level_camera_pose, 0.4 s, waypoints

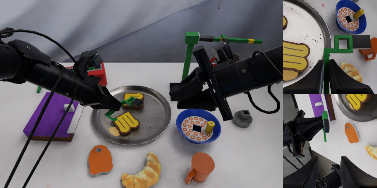R 77 276 285, -85 52 10, 48 84 -26, 28. L -72 348 334, 69 70 16, 58 -41 -70, 6. Camera 497, -1 68 73, 100 1 0
R519569321415552510548584474028 L482587334569570516558459430006

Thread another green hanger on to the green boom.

R519569321415552510548584475028 L496581328582558505538453420000
